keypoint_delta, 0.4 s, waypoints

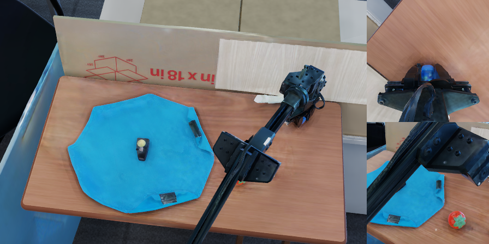R 262 952 592, 3 100 1, -78 3 -63, 20. Camera 965, 0 85 52, 100 0 0

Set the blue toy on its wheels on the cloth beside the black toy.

R491463497483501488514500513
